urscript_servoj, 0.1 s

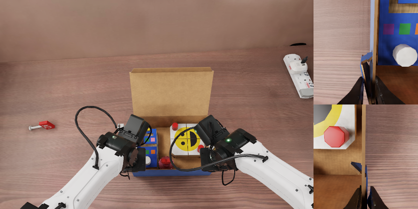R joints 31 85 55 -52 5 31, 241 -122 87, 15 -2 -99, -4 -100 1, 5. L joints -28 85 54 -52 -4 -25, 250 138 92, 15 0 -99, -2 -100 0, 12. Camera 10 55 898, 49 -1 -87, -4 -100 -1
servoj([0.5480, 1.4918, 0.9536, -0.9008, 0.0863, 0.5446]) # right
rq_move(242) # right
servoj([-0.4911, 1.4900, 0.9487, -0.9005, -0.0618, -0.4339]) # left
rq_move(224) # left

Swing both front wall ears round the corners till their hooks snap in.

servoj([0.5491, 1.4918, 0.9536, -0.9008, 0.0859, 0.5467]) # right
rq_move(255) # right
servoj([-0.4974, 1.4918, 0.9540, -0.8962, -0.0648, -0.4300]) # left
rq_move(255) # left
